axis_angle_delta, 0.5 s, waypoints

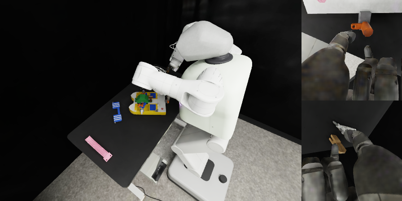R 459 -470 96, 41 9 -91, 29 93 22, 25, tips -45 -79 196, -44 -113 197, -24 -79 96, -4 -83 91, 16 -88 80. L 260 -97 102, 26 -8 -96, -23 -97 2, 32, tips -45 74 198, -44 114 197, -25 76 100, -5 79 94, 14 83 85. Camera -22 656 935, 36 -57 -74, -84 -54 0

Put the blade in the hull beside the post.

right position: 2.9 -6.6 0.0; rotation: -0.92 -0.34 0.17 15.7; gripper: 2.5; thumb: 0.0 0.0 0.0; index: 0.0 -0.1 0.0; ring: 0.0 0.0 0.0; little: 0.0 0.0 0.0
left position: 0.0 0.0 0.0; rotation: 0.09 -0.40 -0.91 0.1; gripper: 3.5; thumb: 0.0 0.0 0.0; index: 0.0 0.0 0.0; ring: 0.0 0.0 0.0
